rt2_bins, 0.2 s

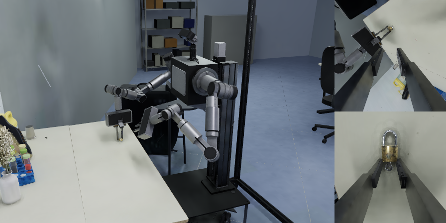R 522 -123 15, 1 1 -100, 99 16 1, 23. L 472 123 170, 29 -81 -51, 42 59 -69, 24. Base. Head 0 52. Camera 843 1688 854, -31 -89 -34, -94 33 0

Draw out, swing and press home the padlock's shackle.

0 128 128 128 128 128 128 150 128 128 128 128 128 128 187 128 128 128 128 128
